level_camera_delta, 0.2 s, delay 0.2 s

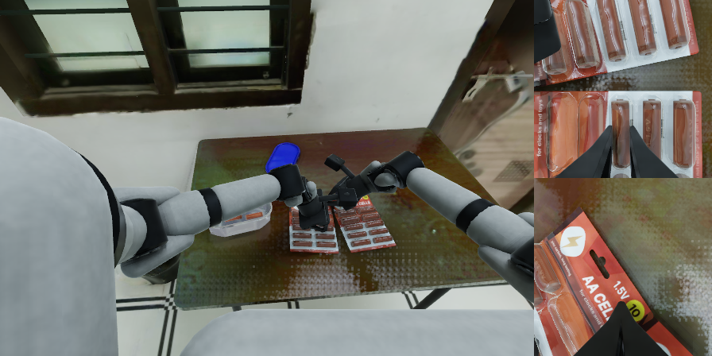R 174 598 484, -61 78 15, 56 30 77, 0. L 146 592 396, 45 89 -3, -4 -2 -100, 13. Base. Camera 613, 0 72 70, 100 0 0

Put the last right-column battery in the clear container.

R500500500 L502479501503501499487 B500500500
